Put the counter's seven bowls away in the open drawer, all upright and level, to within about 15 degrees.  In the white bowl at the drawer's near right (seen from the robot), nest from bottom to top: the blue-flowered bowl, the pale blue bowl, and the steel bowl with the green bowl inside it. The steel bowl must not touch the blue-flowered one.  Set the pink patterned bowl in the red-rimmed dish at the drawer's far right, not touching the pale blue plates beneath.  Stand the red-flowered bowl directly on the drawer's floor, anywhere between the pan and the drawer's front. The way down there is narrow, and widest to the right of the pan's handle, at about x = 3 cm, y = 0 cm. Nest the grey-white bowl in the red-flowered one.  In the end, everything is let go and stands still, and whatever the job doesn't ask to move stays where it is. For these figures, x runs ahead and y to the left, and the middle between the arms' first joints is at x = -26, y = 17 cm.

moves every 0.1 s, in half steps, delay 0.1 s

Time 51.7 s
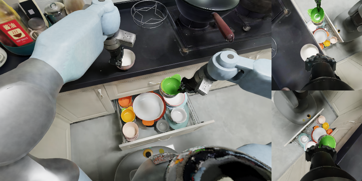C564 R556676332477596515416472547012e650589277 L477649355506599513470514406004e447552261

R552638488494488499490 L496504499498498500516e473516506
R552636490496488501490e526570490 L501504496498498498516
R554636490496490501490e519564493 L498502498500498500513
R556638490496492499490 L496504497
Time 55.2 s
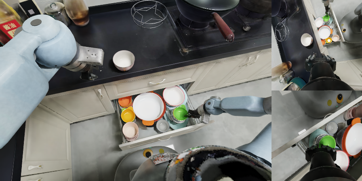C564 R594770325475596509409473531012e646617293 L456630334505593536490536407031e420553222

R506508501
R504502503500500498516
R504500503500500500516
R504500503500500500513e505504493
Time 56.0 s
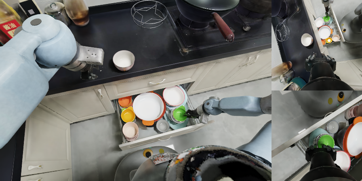C564 R594771326475596509409473531027e646619294 L456629334505593536490537407031e420553222

R507502497
R507502497
R507502495
R507502495
R507502497
R506502499
R506502499
R507502497
R507502497
R506502499
R504502499
R504502499
R504502499
R504502499
R513470496
R519438493
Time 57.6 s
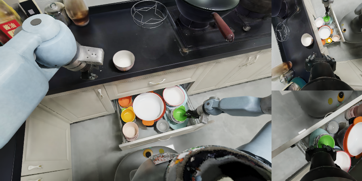C564 R595771326476597509409474532027e647618292 L456629334505593536490537407031e420553222

R502410500
R485396504500502502500
R445390518501506504500
R413390527503510505500
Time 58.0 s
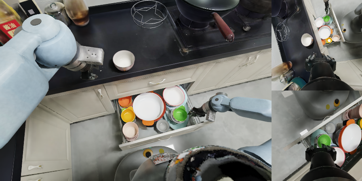C564 R597754325477597508409476534027e655614278 L456629334505593536490537408031e420553222

R400388531504508503500
R403390528504506503500
R405390528504506503500e486480524
R407390528502508502500e479474533
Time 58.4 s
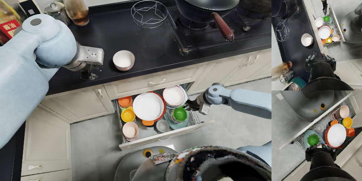C564 R579732330477597510412475541027e655610277 L456629334505593536490537408031e420553222

R407390528502508500500
R408390531504506501500
R409392529504506501500
R411392529502508500500
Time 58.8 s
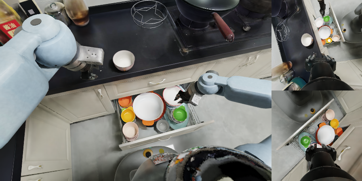C564 R560710335477597512416474548027e649602286 L456629334505593536490537408031e420553222

R410392531504508501500
R414392535504508499500e445454544
R414392531504508499500e441454544
R410392533504510503500
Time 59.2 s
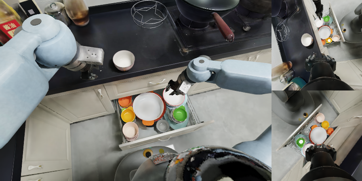C564 R542689339479597513419475553027e637591296 L456629334505593536490537408031e420553222

R412392533502510500500
R414390535502510500500
R412388535504510501500
R414388535504510501500
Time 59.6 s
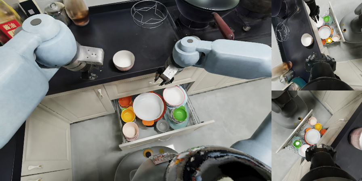C564 R525668344480597514423475559027e622580303 L456629334505593536490537408031e420553222

R412388535504510501500
R411388537504512503500
R414392533504512503500
R418396532502512502500
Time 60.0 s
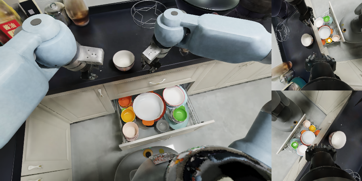C564 R507646350481597517428475564027e605570305 L456629334505593536490537408031e420553222

R435416527502508502500
R450434523504506503500e438458480
R476464513e465468480
R494484511
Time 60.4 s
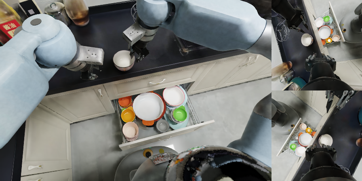C564 R495632353481596518431474568027e592563304 L456629334505593536490537408031e420553222

R503498507
hold
hold
R495528509
R487558518
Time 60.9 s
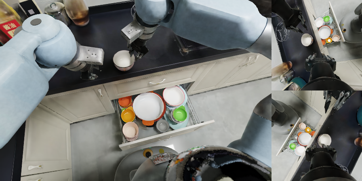C564 R494631355480596519432473568027e590562304 L456629334505593536490537408031e420553222

R490570515
R491562509
R491550507e484508510
R493550505e485508508
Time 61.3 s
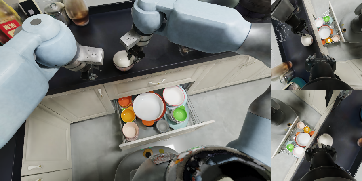C564 R492643358480596519432472568027e588566307 L456629334505593536490537408031e420553222

R498530502498500498473
R500512498498500498473
R498500498500500500483
hold
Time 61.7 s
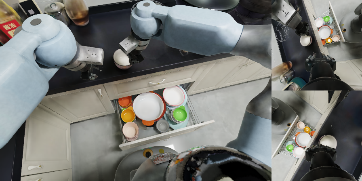C564 R491648358481596518432474568003e587566308 L456629334505593536490537408031e420553222

hold
hold
R498476502
R498452500
R497442504
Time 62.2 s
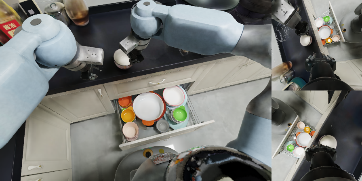C564 R492646358481597518432474569003e587566308 L456629334505593536490537408031e420553222

R495448503
R498472502
R496488501
hold
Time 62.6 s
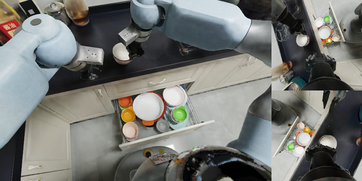C564 R491638358481596519432473569003e587563305 L456629334505593536490537408031e420553222

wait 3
R520498473498500498498
R545496446
R569496415499502496498
R580498397497502495498
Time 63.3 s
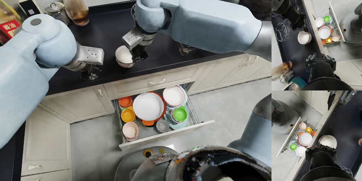C564 R497638351482597518433475570003e593561302 L456629334505593536490537408031e420553222

R590506388497500493498e585468432
R595512393497502493498e584472424
R601542418499502494498
R604570439499502496498
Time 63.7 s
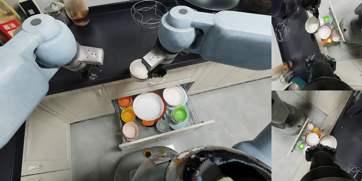C564 R515639331486598516433478571003e610558291 L456629334505593536490537408031e420553222

R598602470497504495498
R586614495e557534486
R580622508e547536495
R579622512498504498498
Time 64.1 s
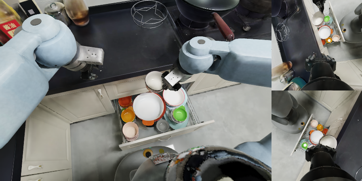C564 R533658328487598516434479573003e625565287 L456629334505593536490537408031e420553222

R575622513
R575624509496504499498
R575624511
R575624511496504499498
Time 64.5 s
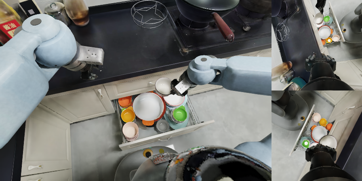C564 R548682333488598517436479574003e634575288 L456629334505593536490537408031e420553222

R575622511496504499498
R573622511
R575622515496506499498
R577622516496506499498
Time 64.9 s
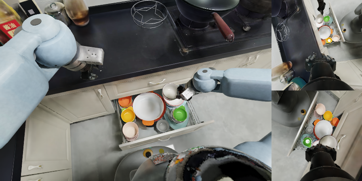C564 R563706337488598517437480575003e640586290 L456629334505593536490537408031e420553222

R574618521e519564511
R569616523498506500498e514562516
R556606531
R549598536
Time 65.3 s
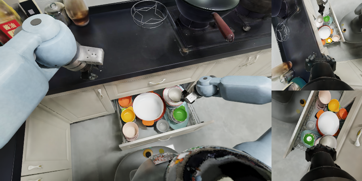C564 R576730342488598516439480577003e642597294 L456629334505593536490537408031e420553222

R540590543
R532584545
R518574539
R511566532
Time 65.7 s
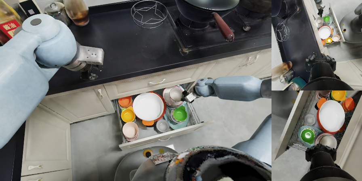C564 R583747350488598516440480577003e637605302 L456629334505593536490537408031e420553222

R502556525
R501552520e480540523
R500542514e487534516
R501534508
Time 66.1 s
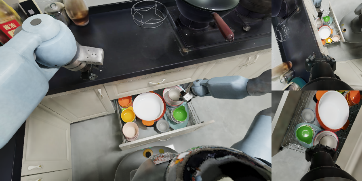C564 R583758355489598516440481577003e631611308 L456629334505593536490537408031e420553222

R499518504
R498506500
R498500500500500500516
R498500500500500500516
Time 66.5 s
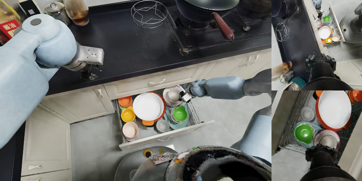C564 R583761356489598516440481577004e630614309 L456629334505593536490537408031e420553222

R498500498500500500513
R498500498500500500505
hold
hold
